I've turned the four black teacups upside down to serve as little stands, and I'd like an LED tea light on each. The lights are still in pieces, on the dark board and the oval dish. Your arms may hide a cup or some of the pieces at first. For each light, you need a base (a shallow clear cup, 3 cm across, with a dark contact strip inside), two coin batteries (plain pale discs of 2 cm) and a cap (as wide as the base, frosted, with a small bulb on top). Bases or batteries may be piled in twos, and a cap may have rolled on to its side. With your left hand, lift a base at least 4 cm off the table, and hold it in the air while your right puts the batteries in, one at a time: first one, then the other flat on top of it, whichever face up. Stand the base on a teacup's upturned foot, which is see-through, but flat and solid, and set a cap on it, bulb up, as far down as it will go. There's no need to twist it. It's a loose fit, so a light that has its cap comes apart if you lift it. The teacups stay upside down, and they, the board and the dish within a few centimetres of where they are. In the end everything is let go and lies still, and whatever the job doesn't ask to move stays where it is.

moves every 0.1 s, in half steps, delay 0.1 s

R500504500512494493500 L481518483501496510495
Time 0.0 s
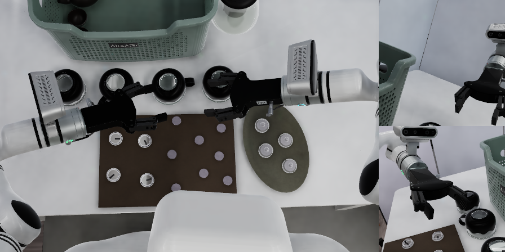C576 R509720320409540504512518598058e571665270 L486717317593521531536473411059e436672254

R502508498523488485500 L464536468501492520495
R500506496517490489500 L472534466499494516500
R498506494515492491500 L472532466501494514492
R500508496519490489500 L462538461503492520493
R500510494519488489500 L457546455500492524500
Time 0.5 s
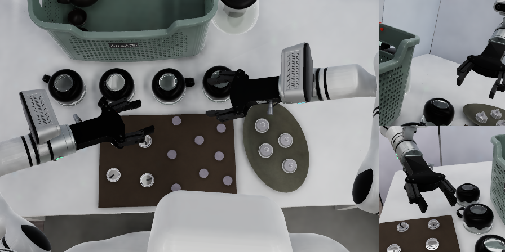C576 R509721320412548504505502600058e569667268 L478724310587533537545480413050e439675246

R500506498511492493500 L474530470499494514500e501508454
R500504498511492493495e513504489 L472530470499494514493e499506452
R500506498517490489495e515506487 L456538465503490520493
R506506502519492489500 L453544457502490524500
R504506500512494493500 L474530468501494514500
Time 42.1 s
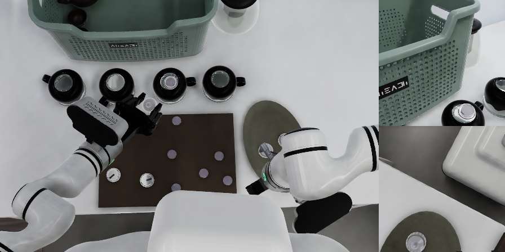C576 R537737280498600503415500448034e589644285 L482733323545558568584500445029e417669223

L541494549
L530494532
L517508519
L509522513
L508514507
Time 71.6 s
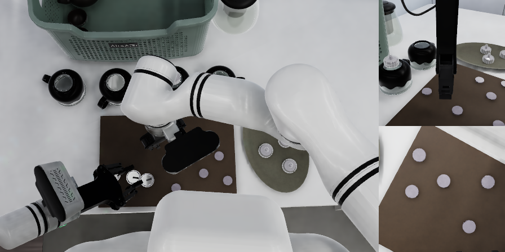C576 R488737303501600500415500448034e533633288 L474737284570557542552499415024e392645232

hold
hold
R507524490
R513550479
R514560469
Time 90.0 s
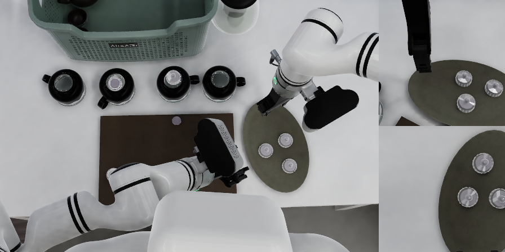C576 R544737320500600500415500448033e583630294 L526739293554580528545501411038e432673250

L504496504
L504496504
L504494504
L502496504
L502496502
hold
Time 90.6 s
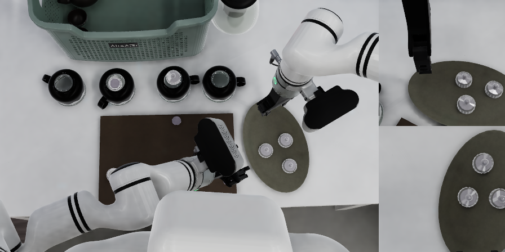C576 R544737320500600500415500448033e583630294 L526738293554579528545501411038e433673250

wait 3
L523512512
L549524521
L565528522500502498500
L567526522e553490546
L545518515e533484546
L533518510
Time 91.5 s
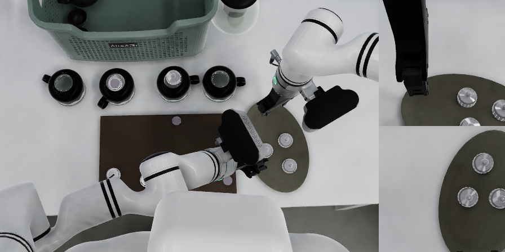C576 R544737320500600500415500448033e583630294 L536744298555579528546500411038e442673256

L527530510
L524530508
L518526503e516488525
L510520501
L504514502
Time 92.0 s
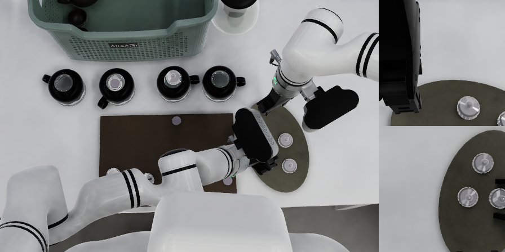C576 R544737320500600500415500448033e583630294 L543750301555579528545500411038e448670261

L502506500500502500485
L500502498500502500485
L498502500500500500491
L498502500500500500495
L498502500500500500495
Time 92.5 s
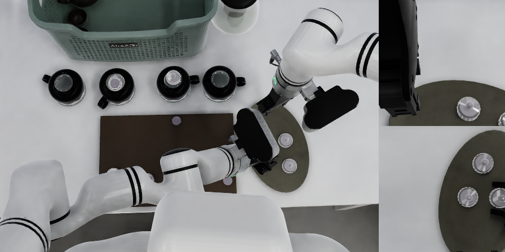C576 R544737320500600500415500448033e583630294 L544751301556578527544500410029e449669263

L498502500500500500495
L496484500500500500505
L496464502
L488448507
L477442513e465474538
L483464511e478478531
L491490507
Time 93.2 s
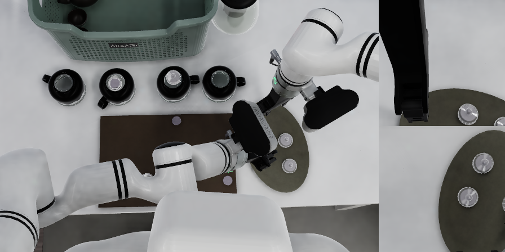C576 R544737320500600500415500448033e583630294 L541741302556578527545499411029e444667267

hold
hold
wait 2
L473496508502494500500
L443492516502488500500
L443498516502488500500
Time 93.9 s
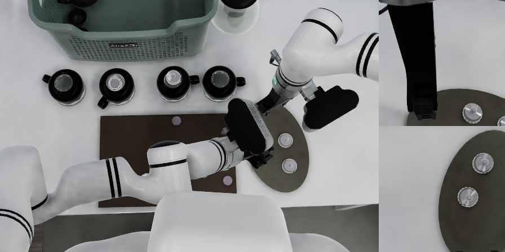C576 R544737320500600500415500448033e583630294 L538740303555578529547500411029e441666267

L443498518502488500500
L439492518504486498500
L424494525504484500500
L445496516502488500500
L445496518502488498500
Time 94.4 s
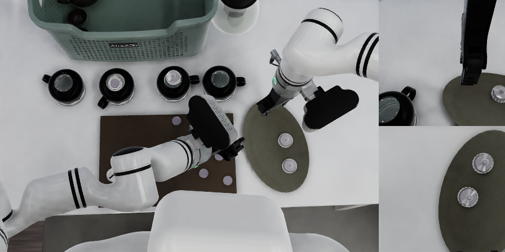C576 R544737320500600500415500448033e583630294 L523738307552577537556502417029e429667261

L439492520504486496500
L422494527504482498500
L447494517504488498500
L447494517504488498500e477508448
L439490520504486496500e474508438
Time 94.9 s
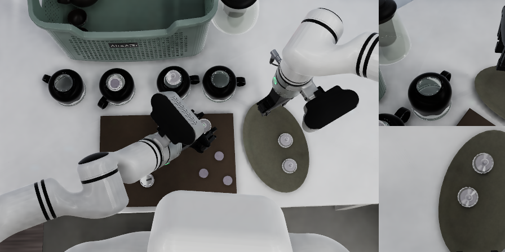C576 R544737320500600500415500448033e583630294 L509737311549575545564503423029e420666254

L424496521502482496500
L447498513502488498500
L447494515502490496500
L439490520504488494500e481498447
L422494523504484496500e484500437
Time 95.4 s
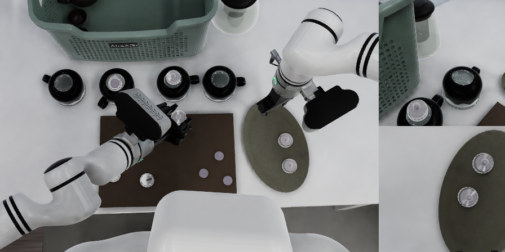C576 R544737320500600500415500448033e583630294 L494734317547571553572504431029e413665243

L451498509500486494500
L451494513502488496500
L439492520504486494500
L424492523506484494500
L443498514502490496500e488492471
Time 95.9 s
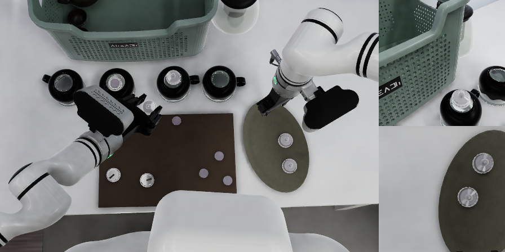C576 R544737320500600500415500448033e583630294 L481732321544567560579503439029e409664233

L445496512502490496500e490490475
L439492516503486492500
L431496517504486494500
L445498514504490496500
L459500513502492498500
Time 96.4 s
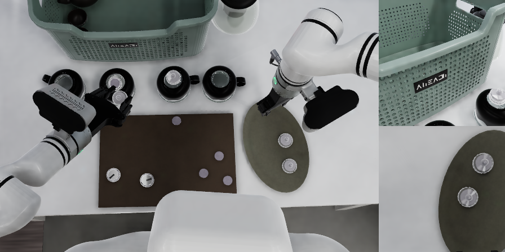C576 R544737320500600500415500448033e583630294 L465730325540562567585501448029e404659228

L467502516502494498500
L471502516502494498500
L481502511
L495506512
L503508512
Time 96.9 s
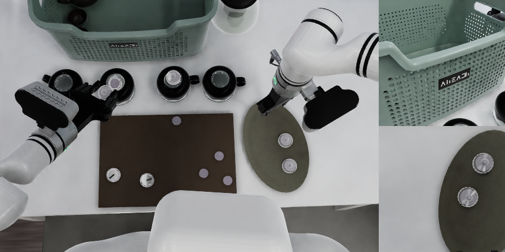C576 R544737320500600500415500448033e583630294 L458731328538561570588500452029e402657229

L507508511
L507508509
L505508508
L505508510
L505508510
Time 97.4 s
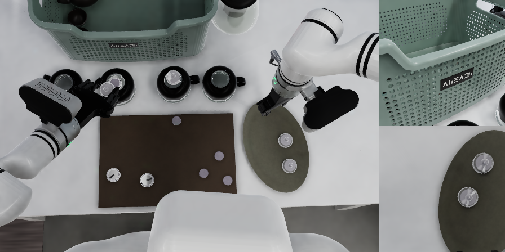C576 R544737320500600500415500448033e583630294 L459733331538561570588501452029e403659231

L506504506
L504502502
hold
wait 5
L504506506
L505514512
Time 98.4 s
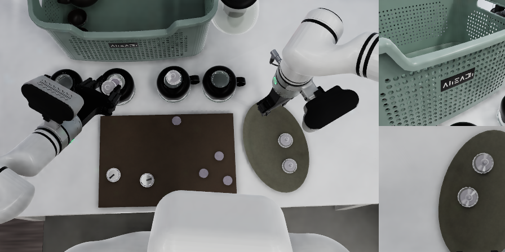C576 R544737320500600500415500448033e583630294 L459734332538561570588500452029e403659233

L507512512
L507508509
L505504508
L504504506
L504502506
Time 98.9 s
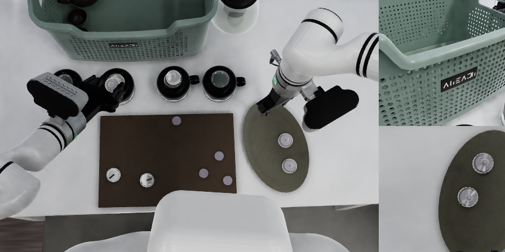C576 R544737320500600500415500448033e583630294 L461736334538561570588500452029e405661236

L506500506
L505500508
L503500508
L500502506
L500502504
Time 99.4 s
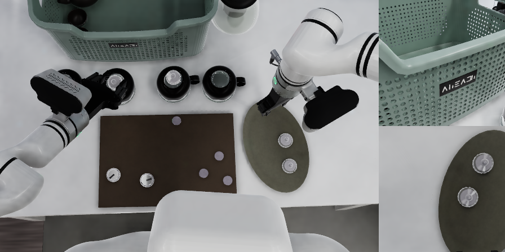C576 R544737320500600500415500448033e583630294 L462737336538561570588500452029e406661237

L500502502
L502502500
L500504500
hold
L500502502498500502500
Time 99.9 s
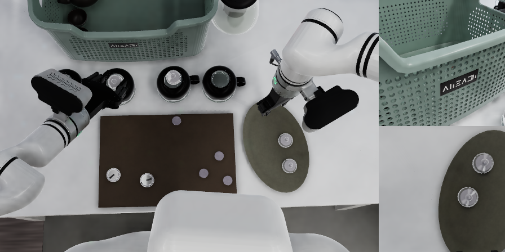C576 R544737320500600500415500448033e583630294 L462737336538561570588500452029e406662238

L500502502494500504500
L500502502492500503500
L498502500492500505500
L496502500492500505500
L498502500492500505500
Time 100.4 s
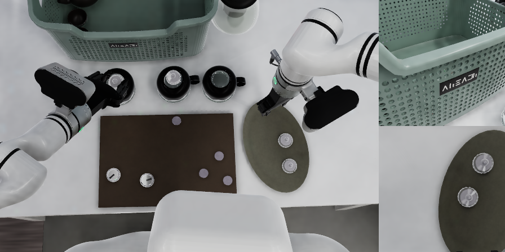C576 R544737320500600500415500448033e583630294 L462738336537565567588500452029e406661240

L498502502492500505500
L498502502492500505500
L496502502490500505500
L496502500490500505500
L496502500492500505500
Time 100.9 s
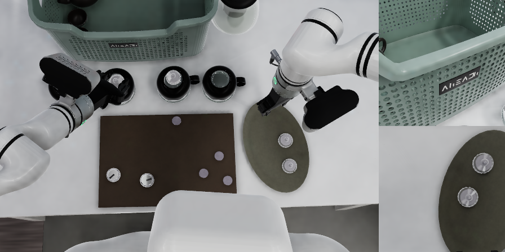C576 R544737320500600500415500448033e583630294 L462738337534572561588499452029e406660245

L498502502492500505500
L496500502496500504500
L496500500
L496500500
L496500500
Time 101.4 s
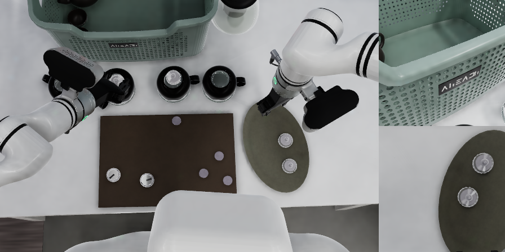C576 R544737320500600500415500448033e583630294 L463739337532575558587500452029e406659248

L496500500
hold
R477500484 L498500500500500502514
R452500467 L498500500500500500512
R435498456 L497482492500500500508
R439500458 L491468483
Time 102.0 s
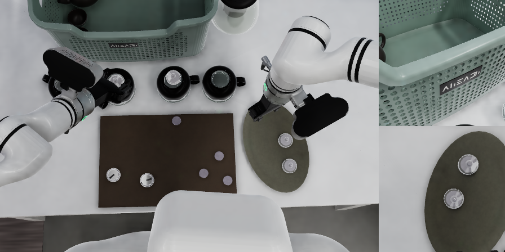C576 R538737316500600500414500450033e580630295 L462738336532575558588500452040e406659248

R442500460 L489462483
R441500458 L491476477500502500500
R439500458 L496488472500504498500
R441500458 L500494468500506498500
R444500460 L507500452502512496500
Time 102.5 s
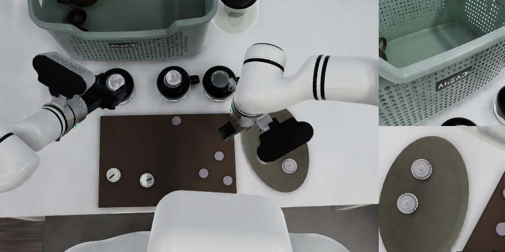C576 R525737307500600500414500450033e572632296 L461732332533575557587499451040e402656244

R446500460e456520495 L512506435504516494500
R444500460e454520493 L511512427504516494500e484486445
R462500469 L507506450502510496500e491492461
R464500474 L509506451502510494500
R462500473 L514504439506516494500
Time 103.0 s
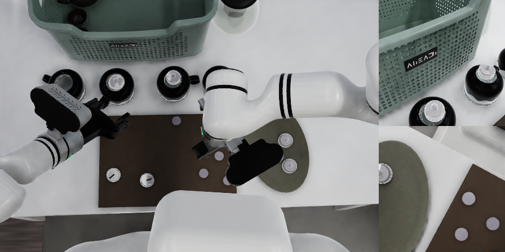C576 R512737298500600500414500449033e561635295 L464733317544571555580498439040e397652233

R450500467 L511510427504516494500
R467500478 L507506450504510496500
R485500489 L505506452504510496500
L510506439506514494500
L509510428506516494500
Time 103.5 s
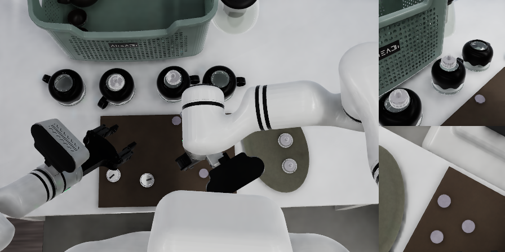C576 R505737293500600500415500448033e555636294 L468734302554566552571498430040e393646229

L505506452506510496500
L507508454506510496500
L514510443509514493500
L512512439508514495500
L511506453508510497500
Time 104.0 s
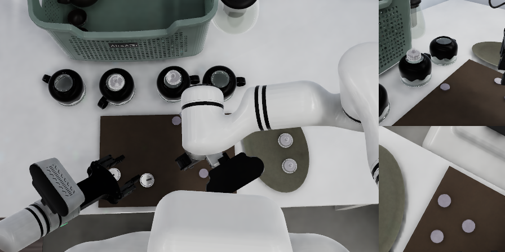C576 R505737293500600500415500448033e554636294 L470737287563560549562499422040e392644228

L516514469504506496500
L519522483
Re494490504 L516514495
Re494488504 L516510501
L512512505
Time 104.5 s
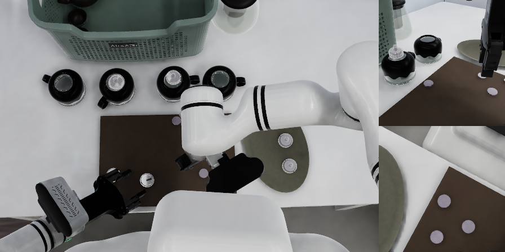C576 R504737293500600500415500448033e554635294 L473740281566557549560500420040e394647226

L512512505
L510510505
L510510505
L510508505e511514493
L510508505e511514491
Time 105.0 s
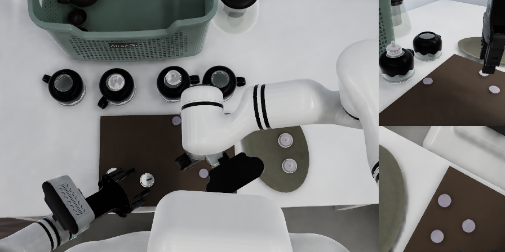C576 R505737293500600500415500448033e554635295 L475743282566557549560500420040e396650227

L508508503
L506504500
hold
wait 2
L508512505
L511524509
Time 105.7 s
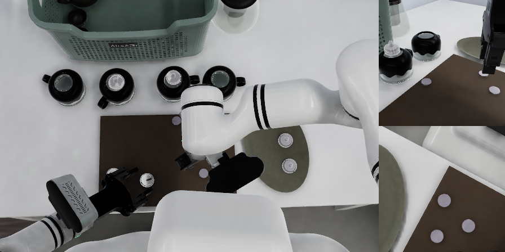C576 R505737293500600500415500448033e554635295 L476744283566557549559500420040e397652226

L515522511
L516516507
L512510505
L508508503
L506504502500502498477
